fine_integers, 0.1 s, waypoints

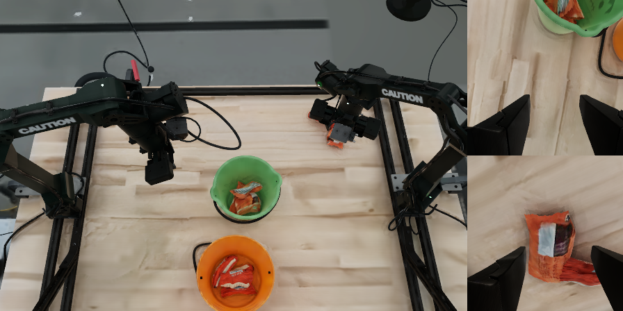R 199 -280 62, -2 -2 -100, 41 91 -3, 50. L 51 157 231, -9 -31 -95, -98 -16 14, 36. Camera -288 21 1040, 39 0 -92, -1 -100 0
19872,-28028,6197,-6490,-30599,376,4961,5070,15653,23135,21785,-18190,1916,3588

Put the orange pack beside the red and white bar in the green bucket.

20072,-28437,5866,-6565,-30590,437,4990,5049,15640,23044,21685,-18167,1886,3594
